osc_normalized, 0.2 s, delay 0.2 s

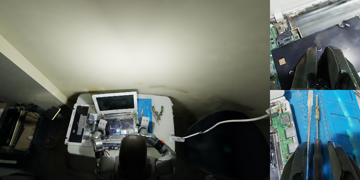R 281 -37 36, 68 3 -74, -14 -98 -16, 24. L 268 224 24, 74 -25 -63, -32 -95 -1, 12. Camera 13 -5 1187, 42 3 -91, 4 -100 -1

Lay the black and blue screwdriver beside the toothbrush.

[0.000, 0.010, -0.054, 0.000, 0.000, 0.000, 0.48, 0.000, 0.000, 0.000, 0.000, 0.000, 0.000, 0.72]
